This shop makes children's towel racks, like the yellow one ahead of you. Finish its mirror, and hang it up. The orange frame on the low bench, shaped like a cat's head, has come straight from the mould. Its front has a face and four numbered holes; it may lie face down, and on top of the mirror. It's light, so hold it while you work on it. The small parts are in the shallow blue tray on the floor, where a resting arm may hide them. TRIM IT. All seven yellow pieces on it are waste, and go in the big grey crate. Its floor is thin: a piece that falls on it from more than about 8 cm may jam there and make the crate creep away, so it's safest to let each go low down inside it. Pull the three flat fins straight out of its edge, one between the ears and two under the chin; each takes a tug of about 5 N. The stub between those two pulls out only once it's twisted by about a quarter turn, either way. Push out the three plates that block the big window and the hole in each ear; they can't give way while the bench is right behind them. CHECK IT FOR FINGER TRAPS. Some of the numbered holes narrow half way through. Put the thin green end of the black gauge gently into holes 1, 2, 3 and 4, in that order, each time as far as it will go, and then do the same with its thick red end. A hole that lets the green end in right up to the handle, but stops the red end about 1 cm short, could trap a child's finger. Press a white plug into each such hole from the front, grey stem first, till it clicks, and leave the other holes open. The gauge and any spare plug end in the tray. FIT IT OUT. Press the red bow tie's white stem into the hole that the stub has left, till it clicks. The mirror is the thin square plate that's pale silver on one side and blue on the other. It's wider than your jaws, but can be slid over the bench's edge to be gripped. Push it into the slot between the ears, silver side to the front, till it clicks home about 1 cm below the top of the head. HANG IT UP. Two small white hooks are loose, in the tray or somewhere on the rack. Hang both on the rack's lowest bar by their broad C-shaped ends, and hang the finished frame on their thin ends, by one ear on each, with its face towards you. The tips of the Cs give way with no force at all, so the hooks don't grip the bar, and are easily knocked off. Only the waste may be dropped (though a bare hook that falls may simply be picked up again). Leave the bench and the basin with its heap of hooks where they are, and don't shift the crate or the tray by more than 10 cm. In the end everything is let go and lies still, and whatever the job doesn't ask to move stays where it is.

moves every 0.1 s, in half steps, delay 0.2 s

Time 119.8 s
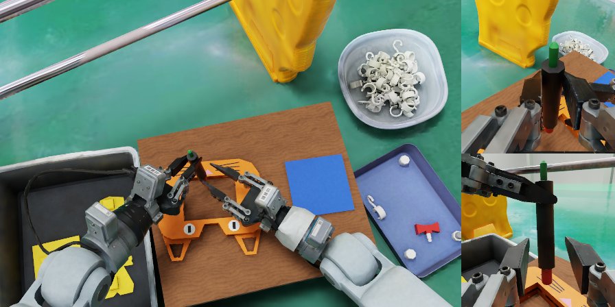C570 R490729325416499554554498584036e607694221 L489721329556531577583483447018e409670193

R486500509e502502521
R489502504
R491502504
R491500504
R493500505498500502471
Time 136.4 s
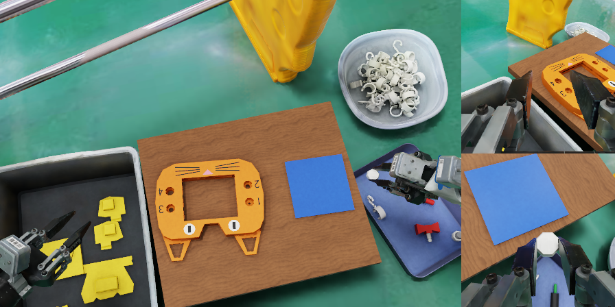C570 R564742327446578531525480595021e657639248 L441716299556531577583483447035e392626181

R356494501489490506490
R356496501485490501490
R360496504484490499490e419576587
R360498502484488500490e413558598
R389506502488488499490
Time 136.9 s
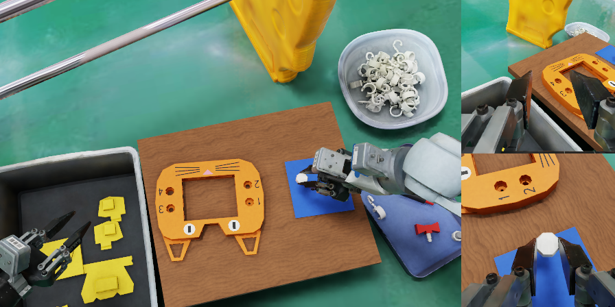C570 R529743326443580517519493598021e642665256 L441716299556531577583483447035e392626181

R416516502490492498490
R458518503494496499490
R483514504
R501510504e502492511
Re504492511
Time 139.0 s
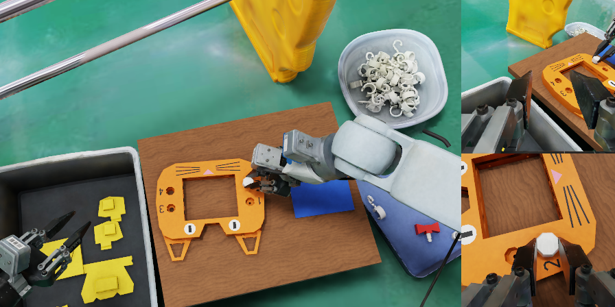C570 R510751326442581507513501599021e628672272 L441716299556531577583483447035e392626181

R502508500
R502510500
R502512498
R504512499e502490511
R500500500500500500490
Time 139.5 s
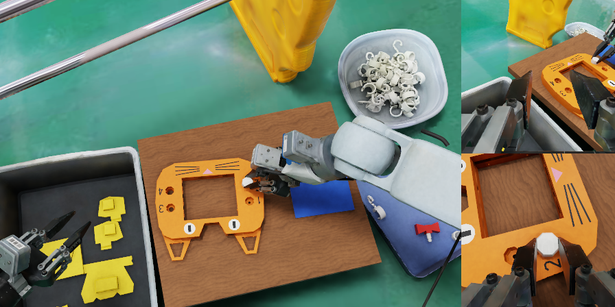C570 R510752326442581507512500599021e628670274 L441716299556531577583483447035e392626181

R500500500
hold
hold
hold
R500502500500502500514
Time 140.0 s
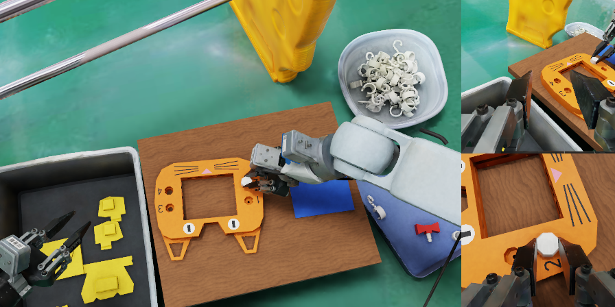C570 R509752326441581507512500599021e629669275 L441716299556531577583483447035e392626181

R500502500500502500514
R500502498500500500511
hold
hold
hold
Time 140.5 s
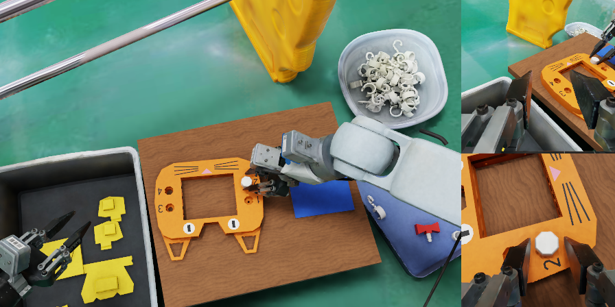C570 R510752327442581508513500599033e629669275 L441716299556531577583483447035e392626181

hold
R509488498
R517476498
R547462502502508500500
R571452505503516503500
R607466515508530502500e585434447
R624480523509540504500e588422435
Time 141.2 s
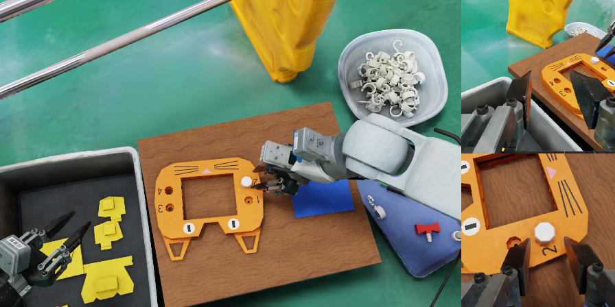C570 R518745327442580511518499598033e637663270 L441716299556531577583483447035e392626181

R638492522510542502500
R639494520508544502500
R640496523506544501500
R640496523504540501500
R644498526500540498500
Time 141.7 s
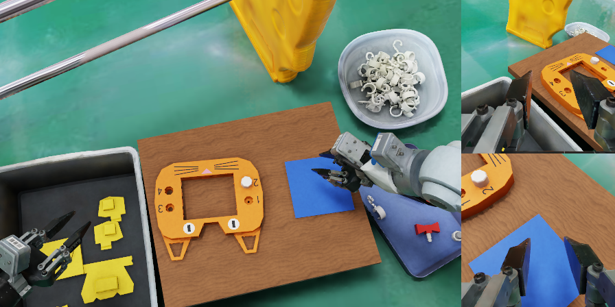C570 R551741335449576539554493584033e654645257 L441716299556531577583483447035e392626181

R644498526498540498500
R640502527497538497500
R638508526495536497500
R612544523492536498500
R590580518490536498500
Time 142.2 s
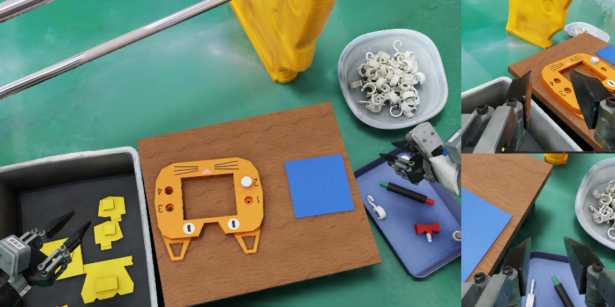C570 R586741342465577553579494561033e660631251 L441716299556531577583483447035e392626181

R564618508487536501500
R556634506489536502500
R550638507493536503500
R549630511495538503500
R539596509498528502500
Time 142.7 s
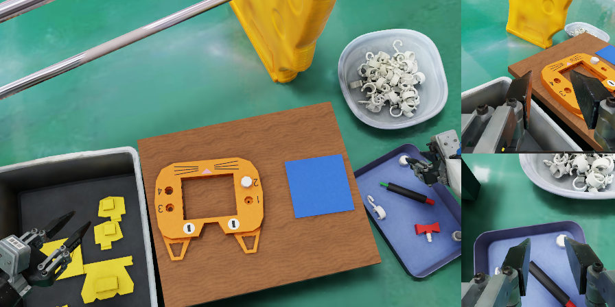C570 R601768345481581555594499534033e656644250 L441716299556531577583483447035e392626181

R529564506500518500500
R519528506500510500500
R507508504
R503498503
hold
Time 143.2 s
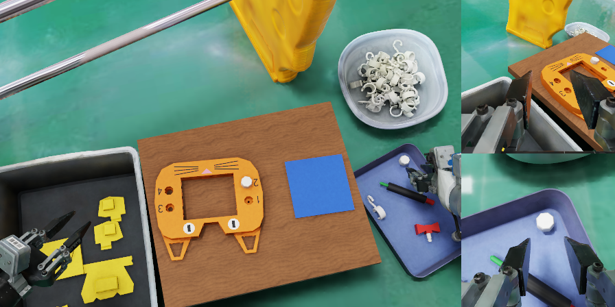C570 R607783346488582556598501520033e650658248 L441716299556531577583483447035e392626181

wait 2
R500506508500498498500
R499514516
R493524523500496500500
R493526523500494500500
R497524522
R499518516500496498500
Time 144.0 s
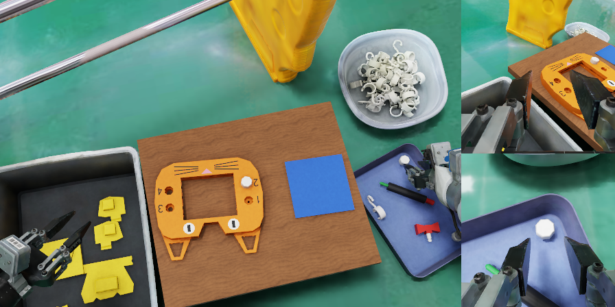C570 R606786350487582556597501522033e648661250 L441716299556531577583483447035e392626181

R495514511
R498514510
R496514509
R496514507
R497510505
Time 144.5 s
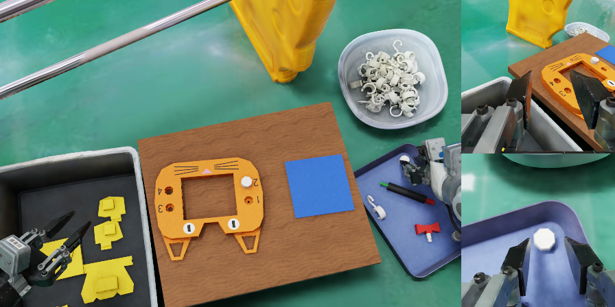C570 R606790353486582556597500524033e644665252 L441716299556531577583483447035e392626181

R497508505
R497508505
R497506503500498500475
R498504502500498500475
R498500500500500500482
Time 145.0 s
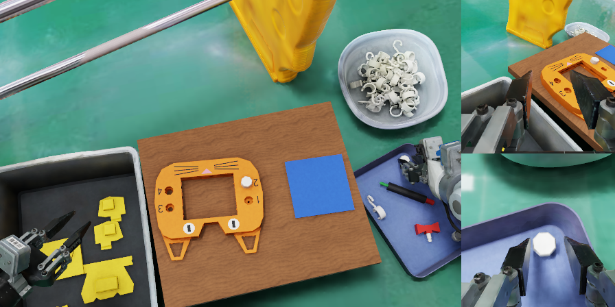C570 R606792354486582556597500524027e643666253 L441716299556531577583483447035e392626181

R498500500500500500488
R496500499500500500488
R498502500500500500488
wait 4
R498490500
R498480500
R498454500
